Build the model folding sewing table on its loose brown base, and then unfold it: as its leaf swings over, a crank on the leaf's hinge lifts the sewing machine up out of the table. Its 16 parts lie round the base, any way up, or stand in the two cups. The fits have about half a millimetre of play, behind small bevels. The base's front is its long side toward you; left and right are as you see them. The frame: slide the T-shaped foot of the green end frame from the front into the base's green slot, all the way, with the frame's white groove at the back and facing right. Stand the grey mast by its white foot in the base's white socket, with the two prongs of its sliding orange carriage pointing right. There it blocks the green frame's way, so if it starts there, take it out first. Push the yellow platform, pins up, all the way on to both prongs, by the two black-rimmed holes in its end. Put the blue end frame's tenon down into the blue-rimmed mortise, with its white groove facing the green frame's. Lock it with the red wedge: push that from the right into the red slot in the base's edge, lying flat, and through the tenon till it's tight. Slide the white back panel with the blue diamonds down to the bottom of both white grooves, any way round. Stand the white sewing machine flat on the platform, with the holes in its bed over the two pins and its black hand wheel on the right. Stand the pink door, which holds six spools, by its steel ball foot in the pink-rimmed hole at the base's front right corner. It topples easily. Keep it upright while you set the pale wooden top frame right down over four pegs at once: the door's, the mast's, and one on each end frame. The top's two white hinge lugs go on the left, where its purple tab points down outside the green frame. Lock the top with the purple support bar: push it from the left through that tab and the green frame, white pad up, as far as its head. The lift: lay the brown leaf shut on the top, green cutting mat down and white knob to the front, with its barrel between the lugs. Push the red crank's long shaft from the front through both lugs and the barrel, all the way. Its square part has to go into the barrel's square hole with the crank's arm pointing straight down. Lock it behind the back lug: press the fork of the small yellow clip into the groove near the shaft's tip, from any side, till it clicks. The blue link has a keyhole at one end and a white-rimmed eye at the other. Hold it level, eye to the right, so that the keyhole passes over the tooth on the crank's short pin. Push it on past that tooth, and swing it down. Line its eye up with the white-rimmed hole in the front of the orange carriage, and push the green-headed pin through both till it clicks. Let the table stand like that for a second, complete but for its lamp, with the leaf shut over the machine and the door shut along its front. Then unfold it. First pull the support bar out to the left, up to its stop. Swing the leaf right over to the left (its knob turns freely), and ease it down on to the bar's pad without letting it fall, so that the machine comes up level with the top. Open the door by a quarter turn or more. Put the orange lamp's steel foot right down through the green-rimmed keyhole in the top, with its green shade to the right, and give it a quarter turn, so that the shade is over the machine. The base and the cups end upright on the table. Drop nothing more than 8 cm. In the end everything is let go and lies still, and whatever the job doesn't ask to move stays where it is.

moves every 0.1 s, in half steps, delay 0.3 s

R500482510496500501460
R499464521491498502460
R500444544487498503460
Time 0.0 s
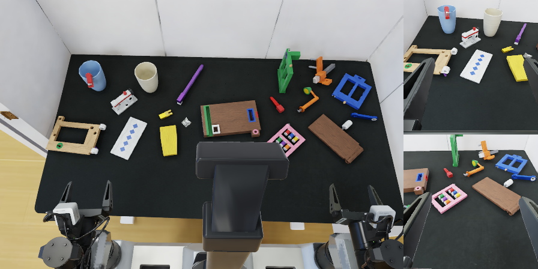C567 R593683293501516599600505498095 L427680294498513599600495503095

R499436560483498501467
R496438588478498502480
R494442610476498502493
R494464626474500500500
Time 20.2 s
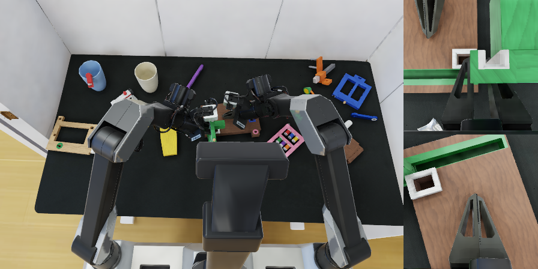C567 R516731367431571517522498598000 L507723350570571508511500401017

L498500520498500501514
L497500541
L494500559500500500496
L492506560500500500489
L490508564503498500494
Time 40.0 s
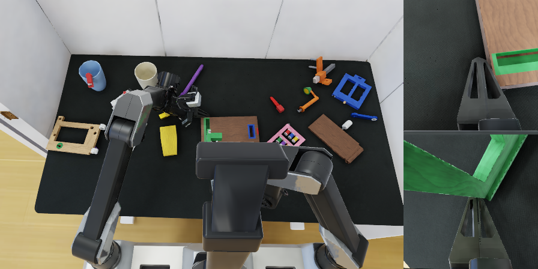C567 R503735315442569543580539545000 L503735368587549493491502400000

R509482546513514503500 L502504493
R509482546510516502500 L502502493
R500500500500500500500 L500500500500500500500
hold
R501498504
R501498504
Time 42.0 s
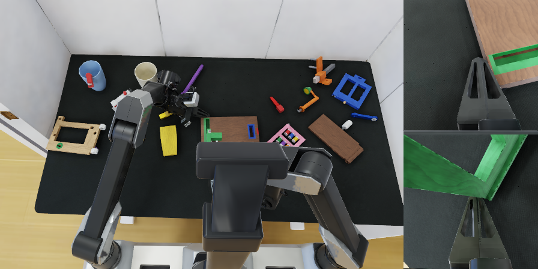C567 R503734315442569544581539544000 L503734368589543486482506402000

L501498504
L500498503
L500498503
L500498503
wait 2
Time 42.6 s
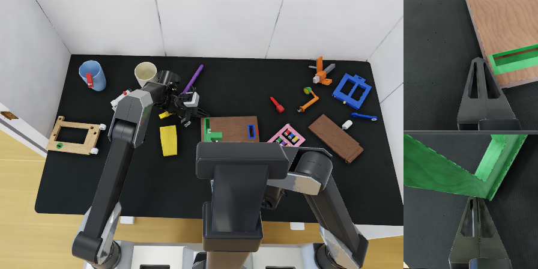C567 R503734315442569544581539544000 L503734368589543486482507402000

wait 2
R501500507
R503500513
R500500510
R503498513
R504498517
R503498523
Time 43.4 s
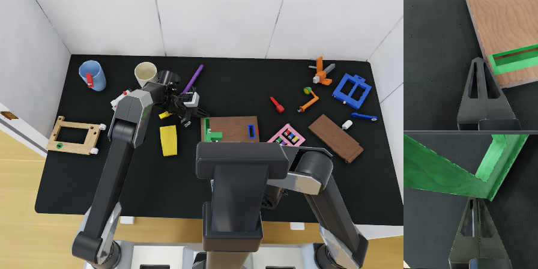C567 R502734315442569543580540545000 L503734368589543486482507402000

R503498529
R504498527503506500500
R506496526504506502500
R506496523504506502500
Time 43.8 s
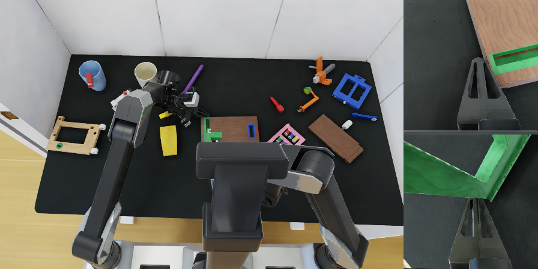C567 R502734315441570541579540546000 L503734368589544487482508402000

R506496523504508502500
R504496525504508499500
R504496525504508499500
R506496523504508502500
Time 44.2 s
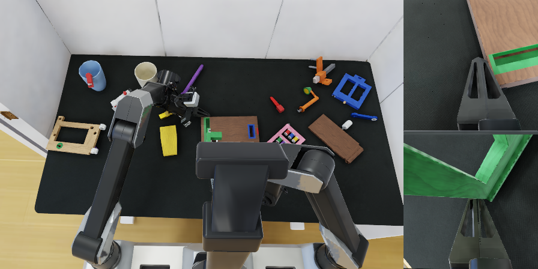C567 R502734316440570540579541546000 L503734368589544487482508402000

R506496523504508502500
R506496523506508501500
R505496522504506499500
R499500506
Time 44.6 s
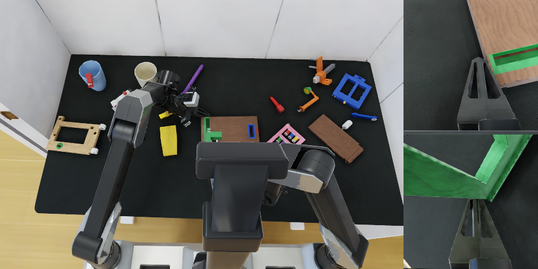C567 R502734317441569542580540546000 L503734368589544487482508402000

R498506488
R500506487
R500506490
R501504494
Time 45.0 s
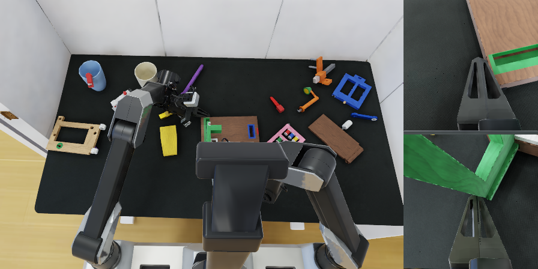C567 R503733321442568546581540543000 L503734368589544487482507402000

R499502496
hold
hold
hold
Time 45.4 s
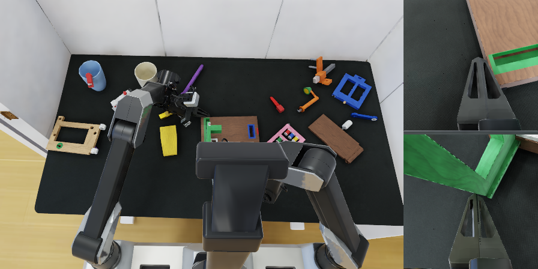C567 R503734320442568545581539544000 L503734368589544487482507402000

hold
R500500516
R500500531
R500500544
R502500547
R502498547
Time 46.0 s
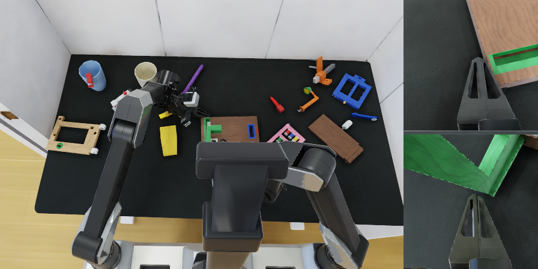C567 R502734322441569543580540545000 L503734368589544487482507402000

R501500543
R500500536
R502496524
R501492514
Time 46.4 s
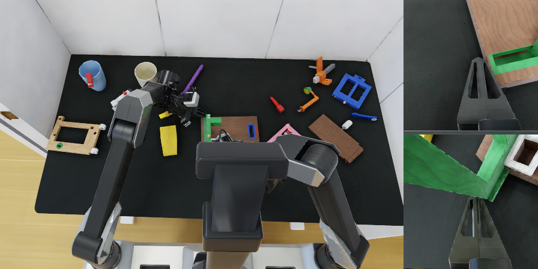C567 R502733329442569543580539545000 L503734368589544487482507402000

R501478507
R499466506
R497470505
R499486506
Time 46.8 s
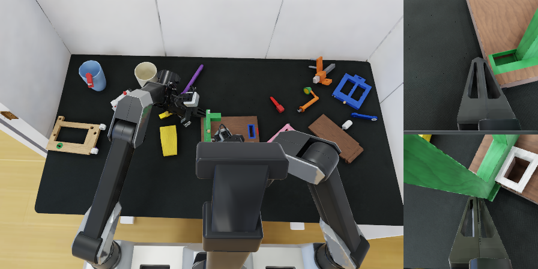C567 R503732331442570543581539545000 L503734368589543487482507402000

R500496503
hold
hold
R503500513
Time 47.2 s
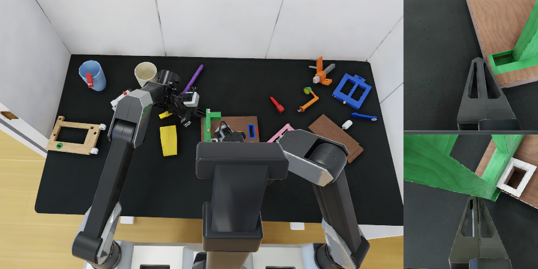C567 R502729332442569544580539545000 L503734368589543487482507402000

R503500523
R501500520
R502500519
R503502516
R502500519
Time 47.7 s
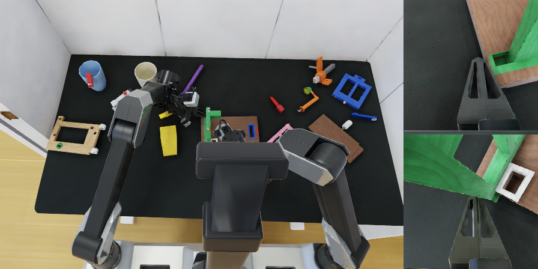C567 R502729334442568544580539545000 L503734368589543487482507402000

R502502519
R501500517
R503502516
R503500516
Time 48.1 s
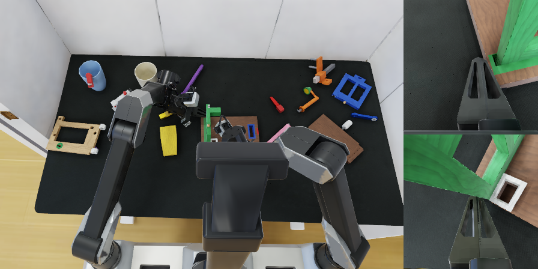C567 R502729337442569544580539545000 L503734368589543487482507402000

R501500514
R503498513
R504498515
R503498513
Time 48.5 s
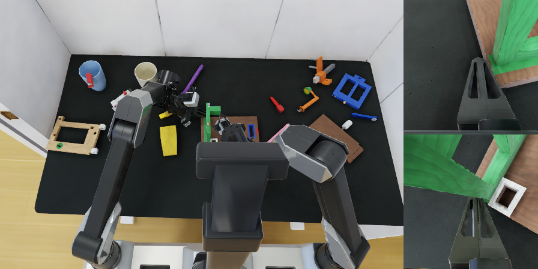C567 R502729337441569542580540545000 L503734368589543487482507402000

R503498513
R504498515
R503496513
R503496513
R504496512
R503496510
R503496510
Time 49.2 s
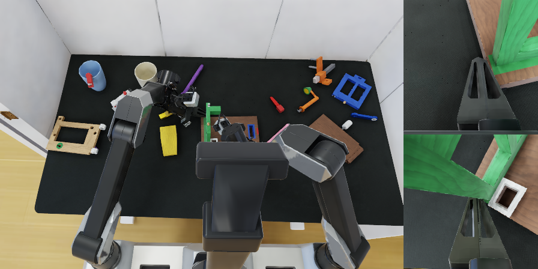C567 R502729337441569542580540545000 L503734368589543487482507402000

R503496510
R503496510
R503496510
R503496510
R503496510
R503496510
R503496510
R509490495 L500500503
R512486480503504503500 L499500508
R533476474 L490490510
R546466468 L482482512
R532480469 L483486511
R519492472496494498500 L474476513
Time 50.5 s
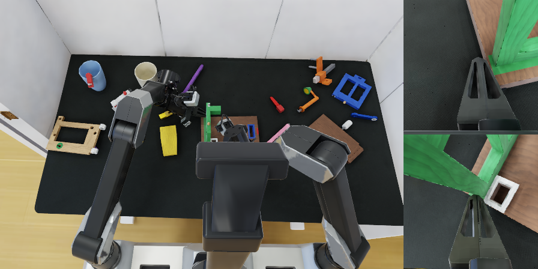C567 R505727337442567547581539544000 L503734368589544485481506402000

R515498470496492498500 L470466514
R515496470494494499500 L468462518
R506496475496494501500 L477474516
R500502477494494499500 L482480512
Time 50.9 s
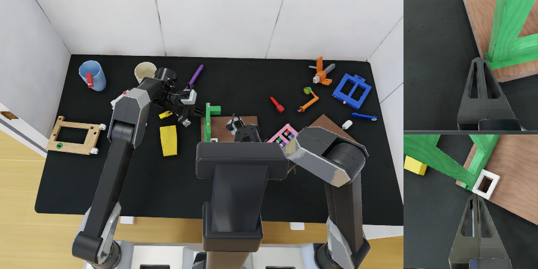C567 R511723335443567547581539543000 L500730368589543484480504402000

R497506477494494499500 L482480509
R495506478494494499500 L482480512
R495506478494494499500 L483482514
R495506478494494499500 L484486513
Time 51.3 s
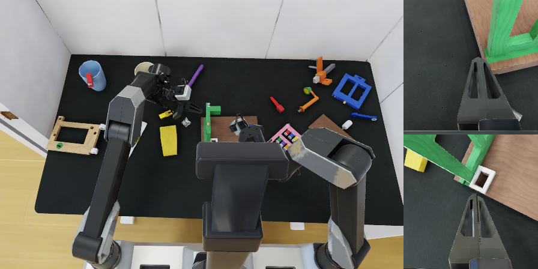C567 R513722335443567548581539543000 L496726369589543484481504402000

R497504484 L485488510
R498502488 L485488510
R498500494 L486490511
R499502496 L490496510
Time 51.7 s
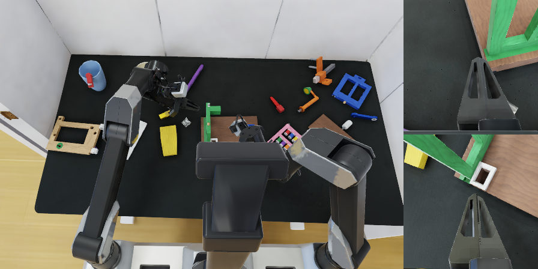C567 R513722334442568546581540544000 L494722370589543485481505402000

L493500508
L495502507
L495500507
L496500508
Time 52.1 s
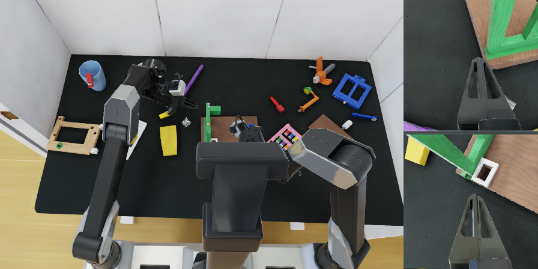C567 R513723333442568545581540544000 L493721370589543485481505402000

L496500508
L495500507
L495500504
L500498503
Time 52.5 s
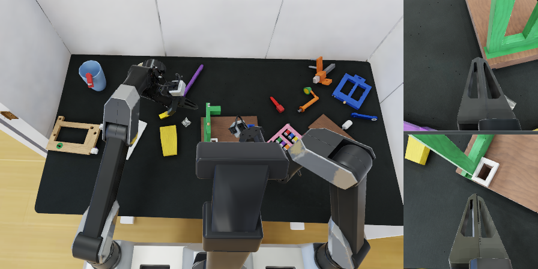C567 R513723333442568545580540544000 L493721370589543486481506402000

L501498502
hold
hold
hold
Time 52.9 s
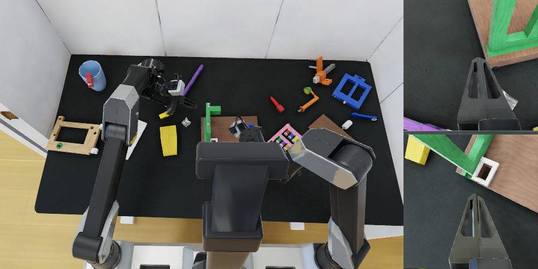C567 R513723333442568545580540544000 L492721371589543486482506402000

R500508500497508493540 L499496508497494503500
R502516499493516485540 L495494517494488502500
R504514499492522478540 L490486523494482502500
R509512498492528471525 L486480527493478503500
R511514494496532467512 L483468527493472501500
R511516491501534463500 L482462525492468499500
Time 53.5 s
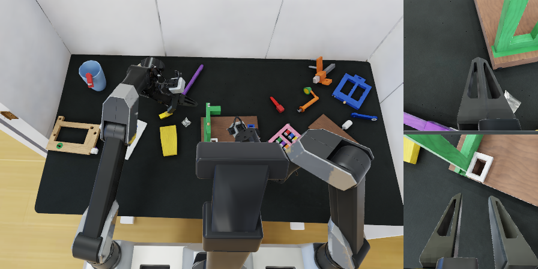C567 R515726332458577548590531530048 L492721375589544493491501400000

R510526490504528466500 L477456513492468496500
R505528493507520474500 L475450507492468493500
R507528505506514482500 L472446497492468491500
R505528516504508489500 L473442489492468491500
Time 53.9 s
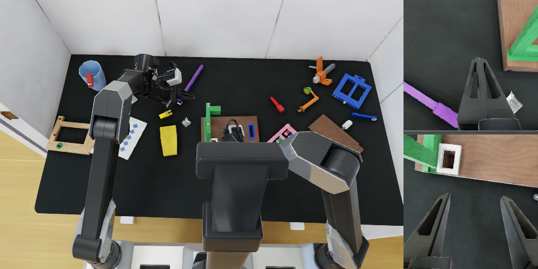C567 R518729331486583555599510510056 L489716380590543507511493401000

R503514516503506495500 L471438477493468488500
R502506509 L470434470492470483500
R499500506 L468432457492472481500
R501498504 L467430450494472479500
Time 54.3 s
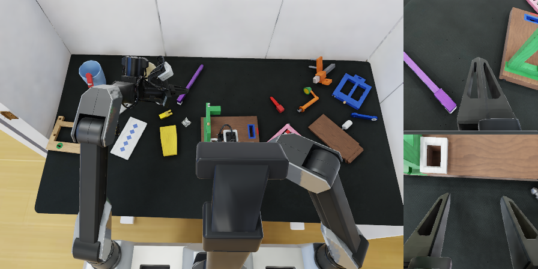C567 R519734332497582557600500504056 L484706379589538525533483407000

R501498504 L471432441495474478500
R503498503 L474434439495478478500
R503498503 L476444442495484481500
L479452448497486484500
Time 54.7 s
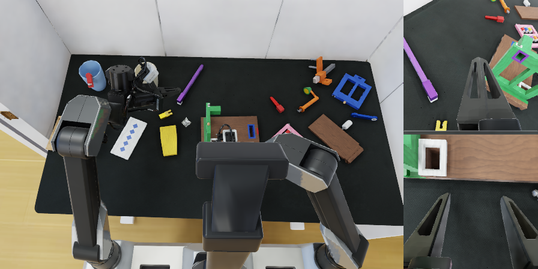C567 R518734332498582558600501503056 L478692369587525542548468418000

L485464459498490488500
L489474468498494491500
L493486482499496496500
L497496493
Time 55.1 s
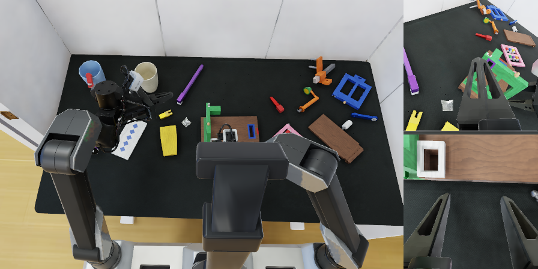C567 R519734332498582558600500503056 L475685361586517548551461423000

hold
hold
hold
hold
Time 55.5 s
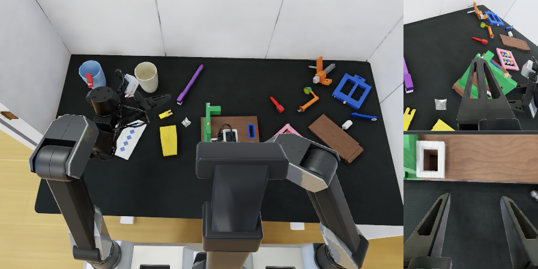C567 R519734333498581558600500503056 L474683359585516550551460424000

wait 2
R500504510
R502508522
R500506523
R498506517
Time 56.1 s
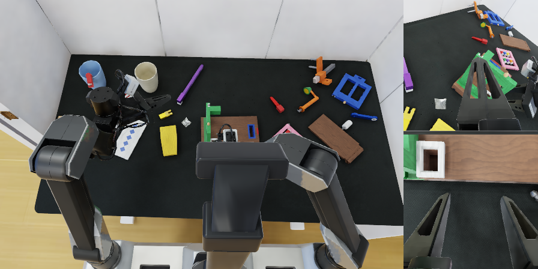C567 R519733333498581558600501502056 L474683358585516550552460424000

R494502521500504500500
R493502529500510500500
R490500542501514502500
R491498549504516502500
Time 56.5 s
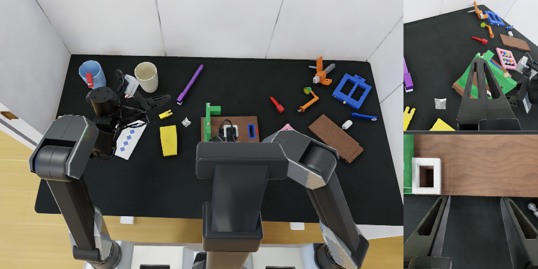C567 R519734336499582557600499502056 L474683358585516550552460424000

R496494542505512503500
R497494538505510503500
R498494535505510503500
R496492537507510505500
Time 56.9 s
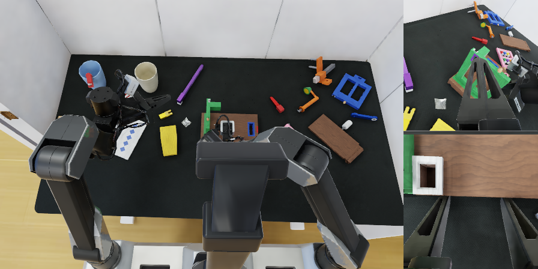C567 R517736341504583556600498496056 L474683358585516550552460424000

R499492534505510503500
R500494531505508503500
R498494532507508502500
R499494534507510502500
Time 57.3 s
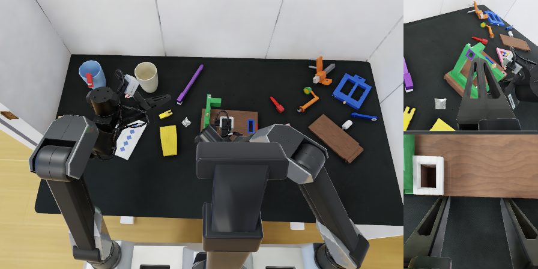C567 R517735344505583555600499492056 L474683358585516550552460424000

R498494530505508503500
R502492524505506503500
R502492519505506503500
R502494519505504503500
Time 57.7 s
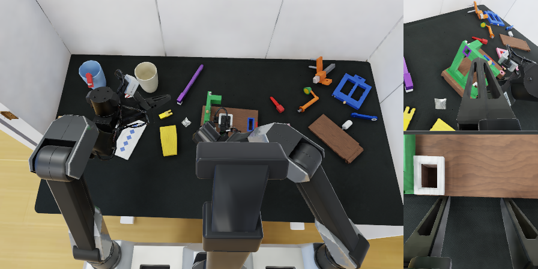C567 R516736346507583555599499490056 L474683358585516550552460424000

R502494519505504503500
R502494519505504503500
R503496513504504502500
R502496512
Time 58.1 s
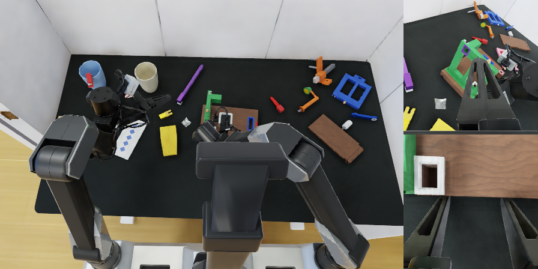C567 R516735347507583556599499489056 L474683358585516550552460424000

R503496510
R502496509
R502498506
R503498503
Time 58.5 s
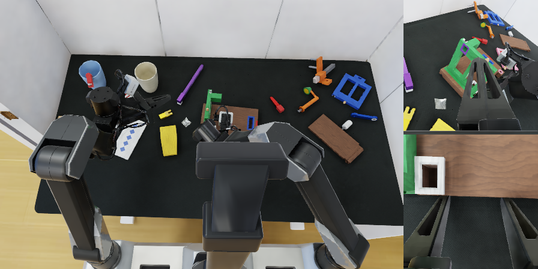C567 R516735348507582556599500488056 L474683358585516550552460424000

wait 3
R499494493
R499490486
R498472478
R493456472
R485448466
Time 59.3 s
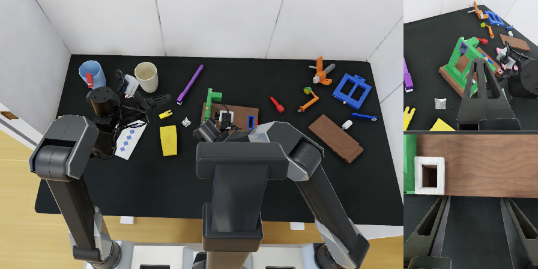C567 R517735348508582557599500487056 L474683358585516550552460424000

R485452459496492501500
R485466459494490499500
R487474464494492499500
R489490470493494498500
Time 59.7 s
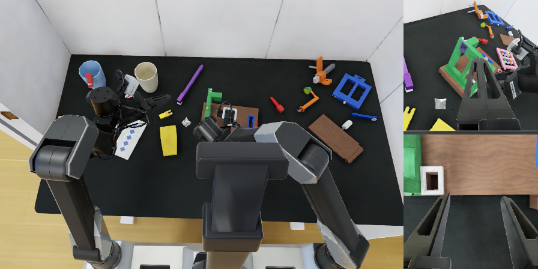C567 R517724346508580559599501484056 L474683358585516550552460424000

R489502473493494498500
R491506476493494498500
R491508476493494498500
R490508478494494499500
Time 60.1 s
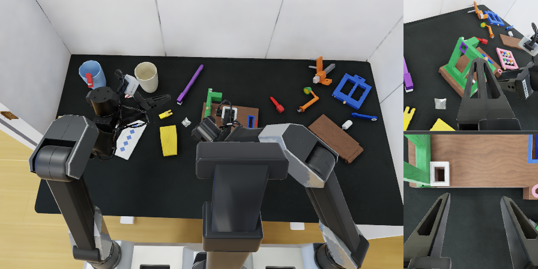C567 R517721345508580559599501484056 L474683358585516550552460424000

R490508478494492499500
R493506482496494498500
R497504490
R498502494
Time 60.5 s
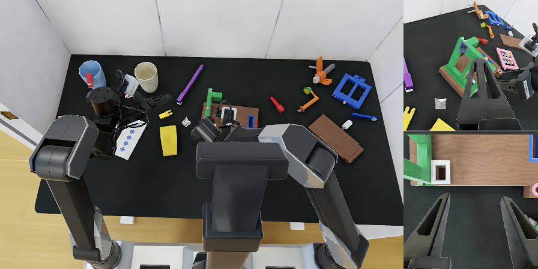C567 R516721344508581559599501486056 L474683358585516550552460424000

hold
hold
hold
hold
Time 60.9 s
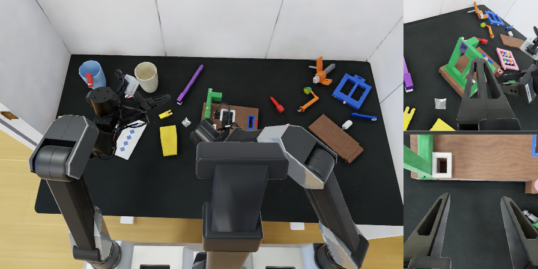C567 R516721343507581558599500487056 L474683358585516550552460424000

R485508507509500498460
R469516515517502496460
R453528512525502496460
R451528506527502496477
R459524500523502497494
R466518499519502498500
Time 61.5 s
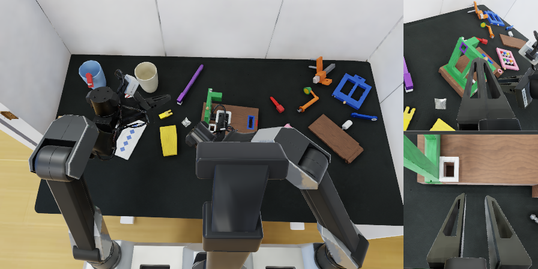C567 R511723345510574566599500485007 L474683358585516550552460424000

R473514499516504497500
R477512498513502500500
R479510496511502501500
R487506500508502501500
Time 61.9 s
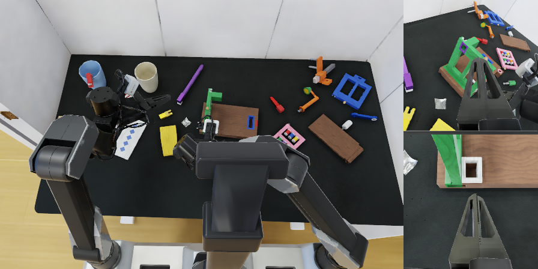C567 R505727345514564576599498483000 L474683358585516550552460424000

R491506505506502498500
R496504514507502499500
R497504515506502501500
R500504516
